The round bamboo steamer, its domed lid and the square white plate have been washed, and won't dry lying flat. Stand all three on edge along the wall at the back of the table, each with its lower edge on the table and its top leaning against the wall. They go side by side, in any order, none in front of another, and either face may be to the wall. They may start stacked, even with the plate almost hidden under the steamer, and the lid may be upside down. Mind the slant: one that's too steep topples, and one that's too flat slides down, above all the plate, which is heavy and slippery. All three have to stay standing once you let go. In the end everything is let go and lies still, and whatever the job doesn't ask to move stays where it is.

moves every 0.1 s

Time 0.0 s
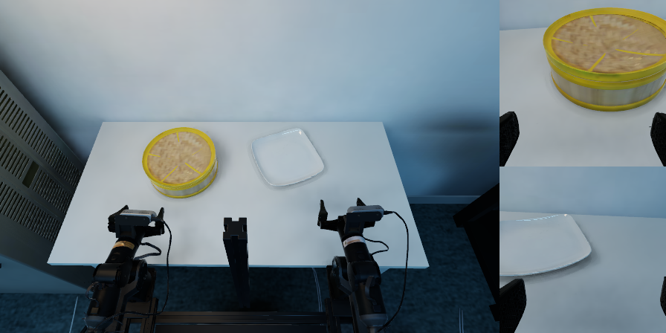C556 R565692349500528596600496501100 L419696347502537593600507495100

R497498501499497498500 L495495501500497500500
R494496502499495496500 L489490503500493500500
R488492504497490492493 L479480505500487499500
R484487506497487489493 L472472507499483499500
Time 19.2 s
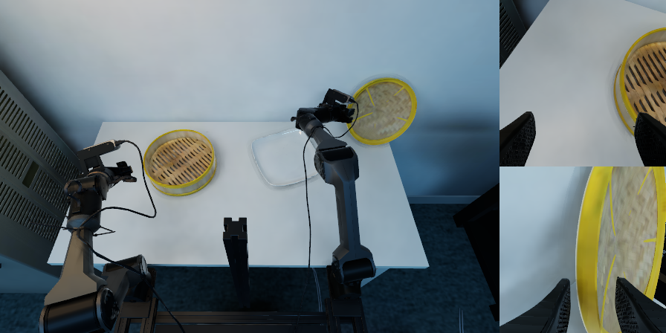C556 R592696446582530548556475421036 L397677367474574562592500539072

R490502495499499501508 L516515530476500490491
R482498485499499503500 L517518530476500491488
R476494476498499505500 L518521529476499491492
R478496478498499505500 L513516520482500494495
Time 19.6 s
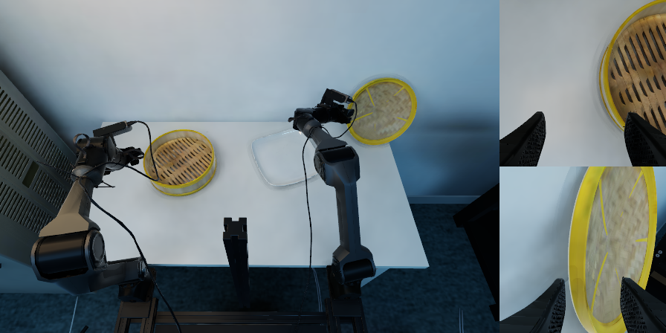C556 R588692442582531548556474422041 L401683379483590541592500539059

R485497472497500508500 L511522517486500495491
R491498465495501510500 L511528517487500495491
R494499461494501512500 L511532519487499495495
R494502472496500510500 L509523512490499497500
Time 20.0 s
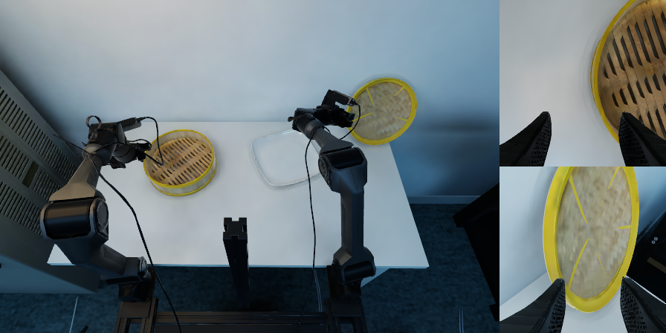C556 R586687432580539546557476421041 L404692386487595528592501539050

R495505481496499507500 L506520508494500498492
R494509488497498506500 L504518505496500499492
R493510490497498506500 L503519505496500499495
R493509492498498506500 L503517506
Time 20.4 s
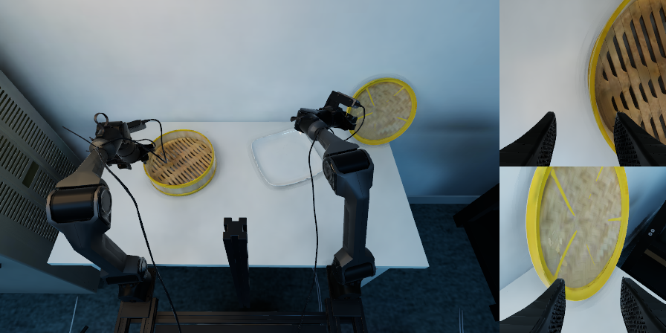C556 R587686427579542544557476421041 L404698388489597523592502540043

R493509494498498505500 L503513505
R493510495498498505500 L503510504499500499500
R493510496498498504500 L503509503
R493510497498498504500 L503507502
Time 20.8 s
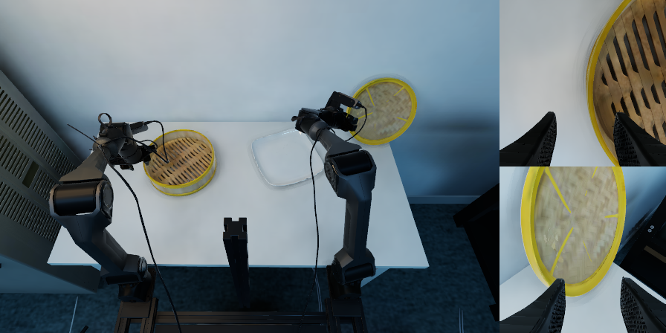C556 R587685425579544544557476421041 L405702390489597522592501540043

R493511499498498504500 L503507502
R493511500499498504500 L503508502
R493511500499498503500 L503508501499500499500
R493511500499498503500 L503506499
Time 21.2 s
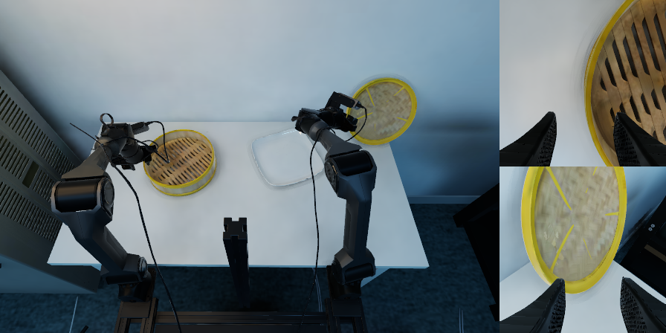C556 R586686425578545544558476422041 L405703391489597522592501540043

R494509500499498503500 L502504498
R496506501 L502502498
R498503500 L502501498
L502501498
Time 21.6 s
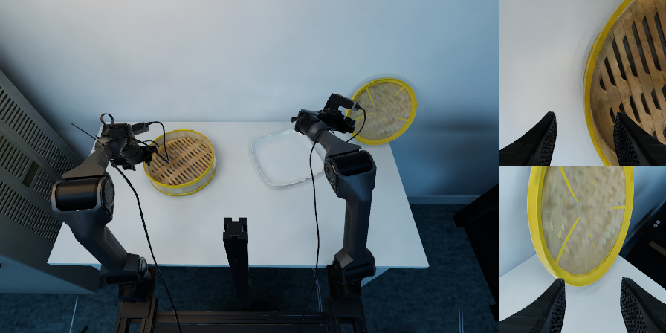C556 R585688425576547545560476423041 L405704391490597521592501540043

L502501498
L501501498
L501501498
L501501498
L501501498
L501501498
hold
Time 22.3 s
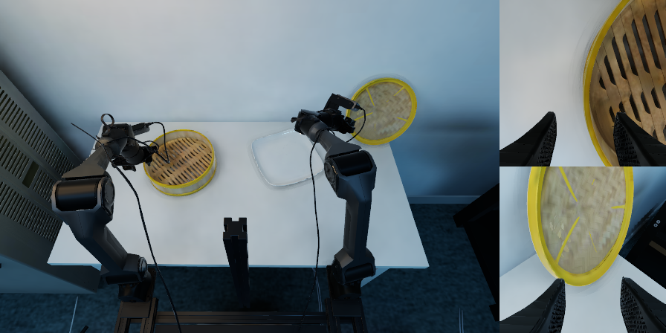C556 R585688425576547545560477423041 L405704390490597521592501540043

hold
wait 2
L499508502
L499517505
L498525507
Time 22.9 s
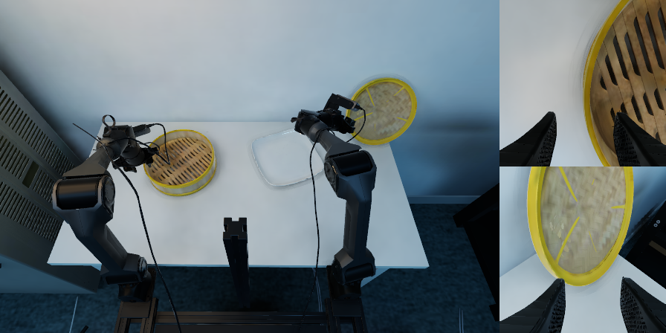C556 R585688425576547545560477423041 L405707391490597521592501540043

L497527508
L498524508
L498520507
L498513505
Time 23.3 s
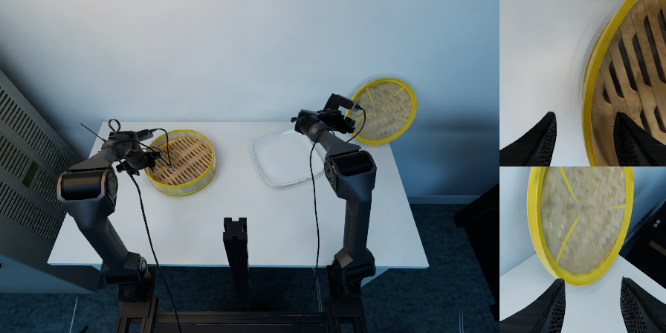C556 R585688425576547545560477423041 L405715392490597520592501540043

L498511505
L498510504
L498510504
L498510503
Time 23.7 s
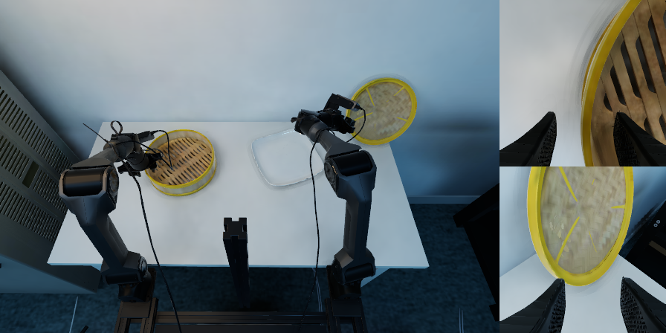C556 R585688425576547545560477423041 L404718393490597521592501540043

L498510504
L499511504
L499508503
L499505502
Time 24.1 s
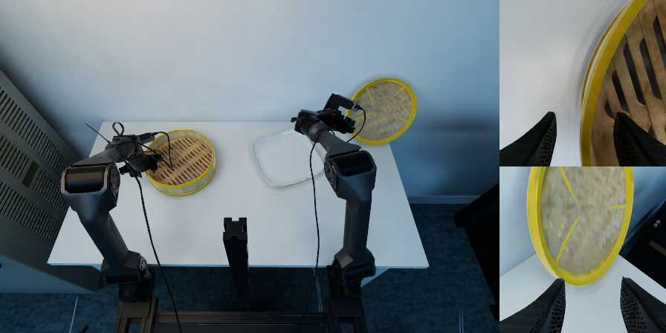C556 R585688425576547545560477423041 L404720394490597521592501539043

L499502501
L499502501501500500460
L499501501501500500460
L499501500500500500472
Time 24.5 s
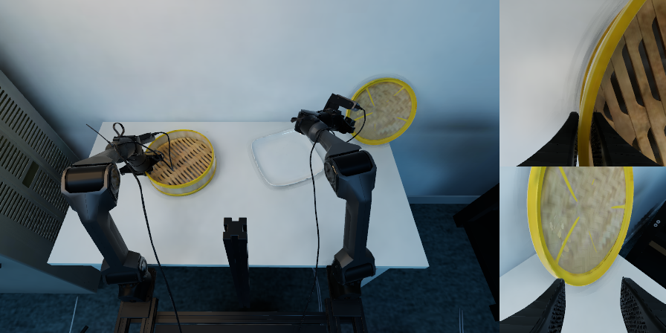C556 R585688425576547545560477423041 L404721394490597521592501539009

L499500500500500500492
L499500500500500499491
L499500500500500499491
hold
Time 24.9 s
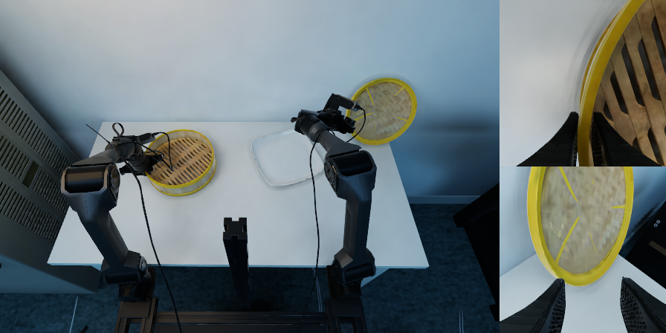C556 R585688425576547545560477423041 L404721394491597521592500539010

hold
hold
hold
hold
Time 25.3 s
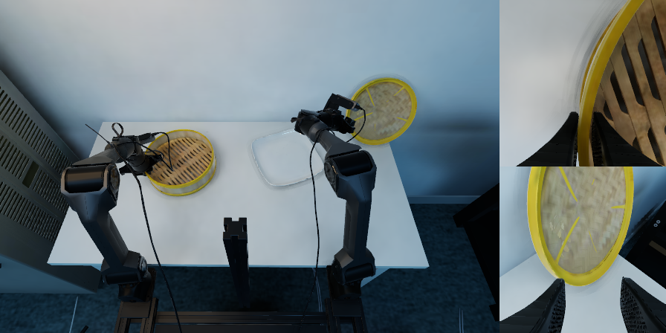C556 R585688425576547545560477423041 L404721394491597521592500539010

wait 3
L500494500
L500488500
L498473503503499501491
L497459506506499502491
L493452515515498504491
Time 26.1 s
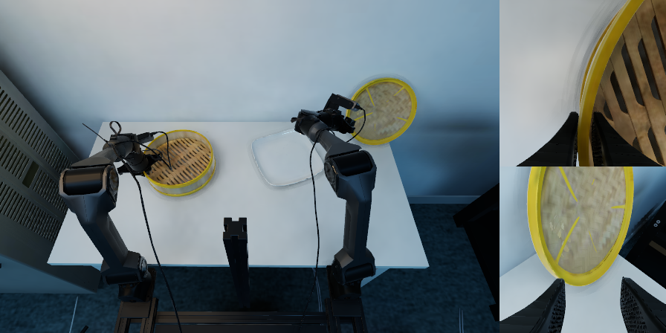C556 R585688425576547545560477423041 L404717393491598519592501539010

L489448525523497506491
L484455532528497507491
L482462534531497507491
L480467535531498507491
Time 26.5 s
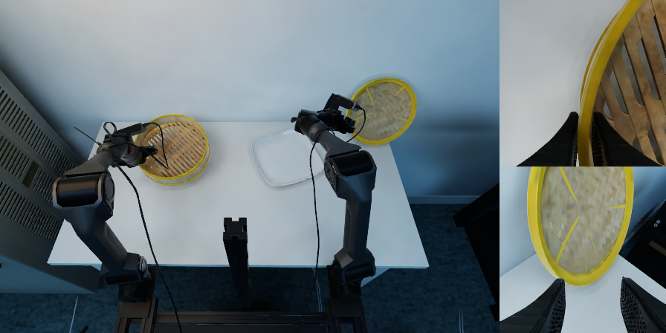C556 R585688425576547545560477423041 L399709399484590540591498542010

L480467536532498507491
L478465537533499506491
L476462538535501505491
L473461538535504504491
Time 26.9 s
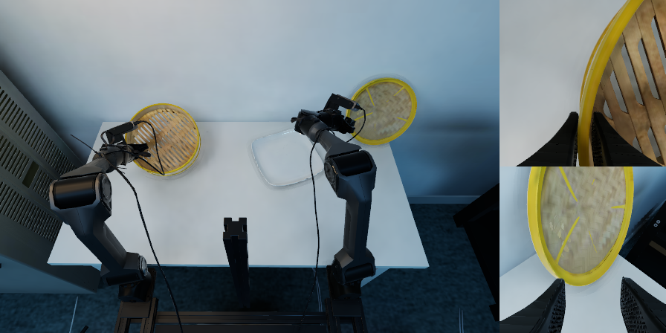C556 R585688425576547545560477423041 L390705407477575562591493541009

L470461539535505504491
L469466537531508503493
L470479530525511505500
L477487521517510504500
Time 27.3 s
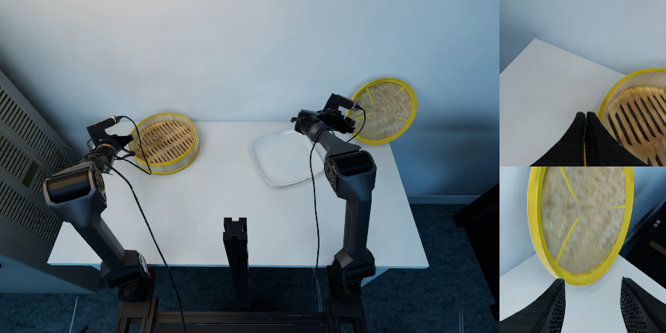C556 R585688425576547545560477423041 L378698418479551584593484533000

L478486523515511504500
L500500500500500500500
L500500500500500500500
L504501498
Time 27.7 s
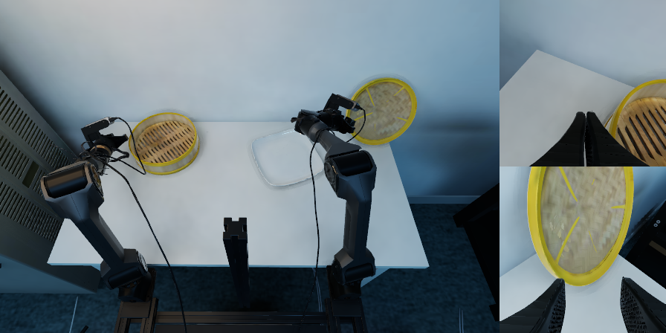C556 R585688425576547545560477423041 L374698419480547586593482531000

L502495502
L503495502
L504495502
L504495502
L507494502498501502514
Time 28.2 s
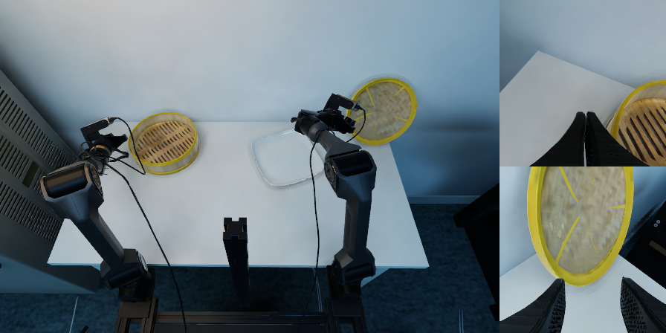C556 R585688425576547545560477423041 L374698419480547586593482531002

L510494501495499502506
L517492498489495501506
L523488496484492501500
L524485492480491499509
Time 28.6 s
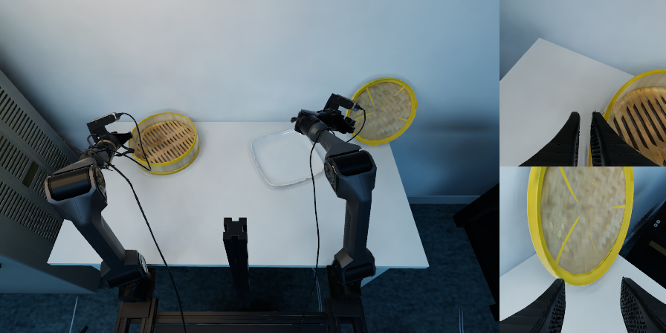C556 R585688425576547545560477423041 L379697419475558578592488538009

L523484488478492498506
L522484485477494495510
L523483483476497493507
L522482482476498491510
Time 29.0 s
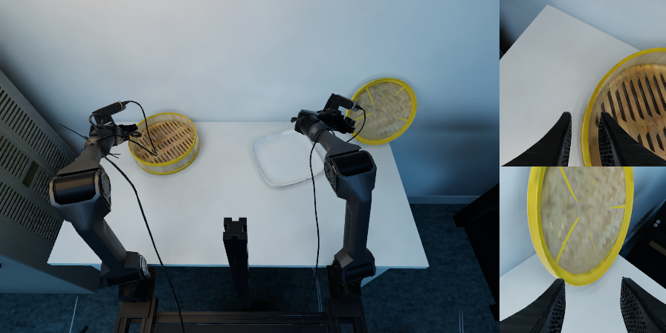C556 R585688425576547545560477423041 L384693415473576559588495547021

L520482480476499491507
L519487481476500490510
L517495482475501490507
L513513488478501491510
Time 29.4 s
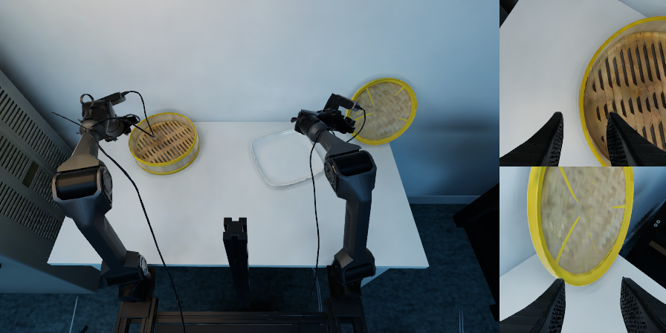C556 R585688425576547545560477423041 L389688411481590538587498549034

L510524492482502493507
L506527497487501494500
L505521499491501496500
L503515500494501497500
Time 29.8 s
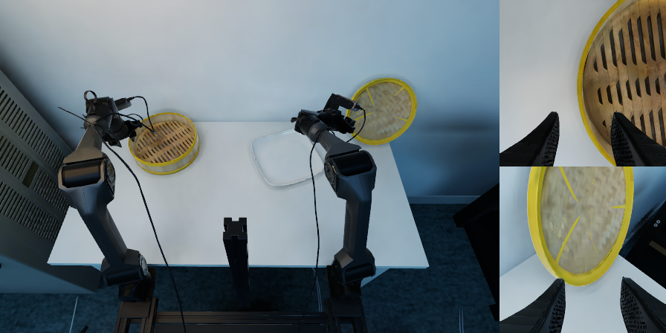C556 R585688425576547545560477423041 L390696410487596525587500549038

L502511500497501498500
L501509500
L501508500498501499500
L501509501
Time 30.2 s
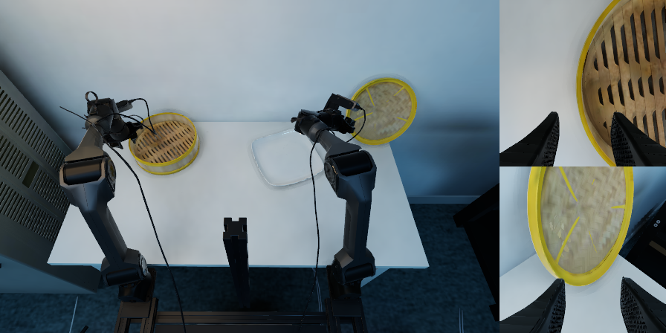C556 R585688425576547545560477423041 L390699410488597523588500548038

L501510501
L500509502
L501507501499500499500
L501505499
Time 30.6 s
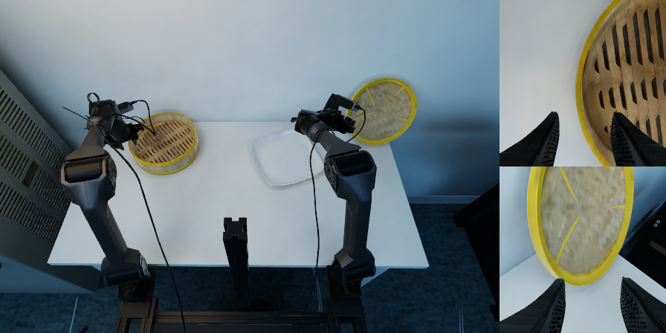C556 R585688425576547545560477423041 L390702411488597522588500548038

L501502499
L501501499
L502501499
L502500499
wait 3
L499509500
L498518502499500500500
L496529504
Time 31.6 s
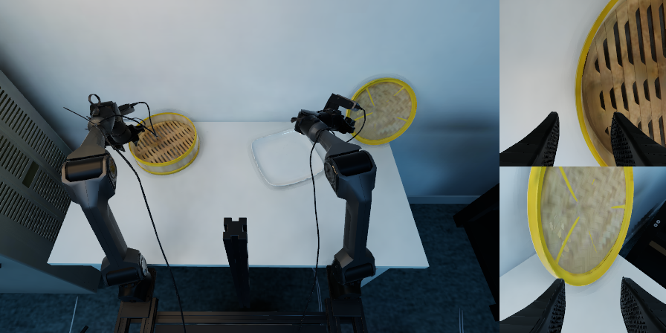C556 R585688425576547545560477423041 L390705411489597521588500548038

L495532505499499501500
L495530505
L496519504
L496515504
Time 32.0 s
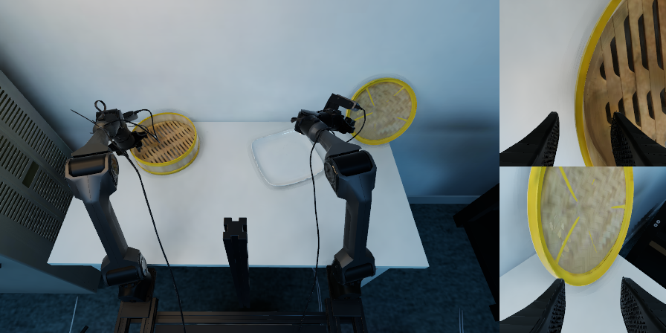C556 R585688425576547545560477423041 L390714412489597520588500548038

L496513504
L496513503500499501500
L496512502
L496511502
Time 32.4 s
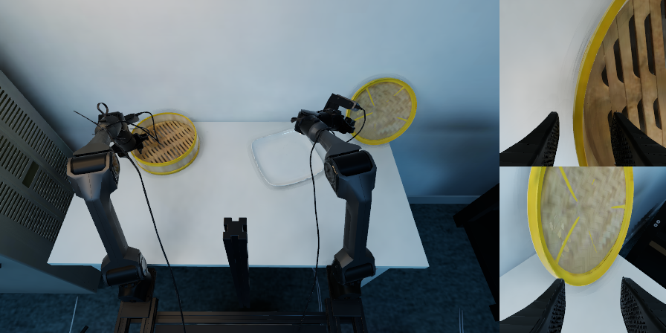C556 R585688425576547545560477423041 L389718413489598519587500548038

L495510502
L495510502
L496507501
L496505501
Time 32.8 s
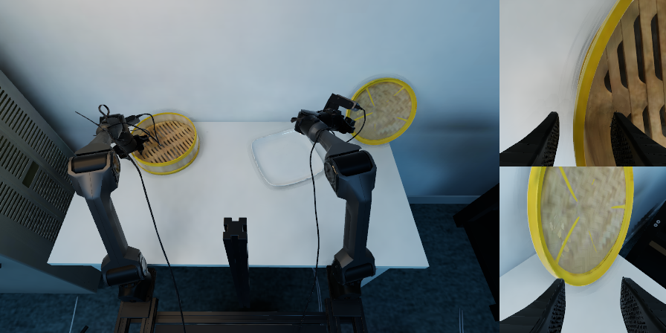C556 R585688425576547545560477423041 L389720413489597519587500549038

L496504501500498501500
L496503501
L497502501
L497500502501499501462
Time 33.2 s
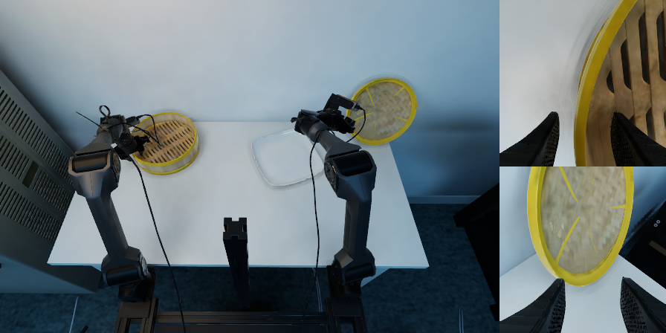C556 R585688425576547545560477423041 L389721413489598518587500550031

L497499502501500501462
L497499502501500501476
L498500502501501501492
L499500502501499501492
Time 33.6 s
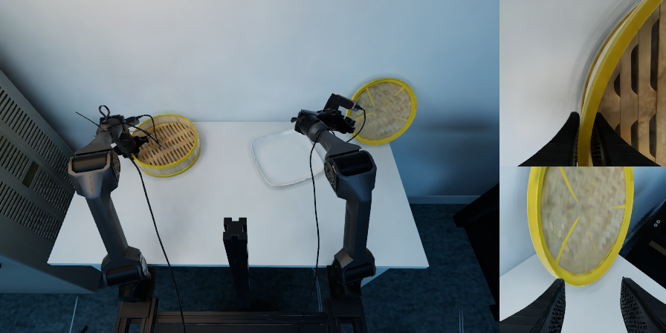C556 R585688425576547545560477423041 L388721413488598518587501549009

L499500502501499500492
L499500502
L499499502
L499499502
L499500502
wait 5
L499493499
L498487497
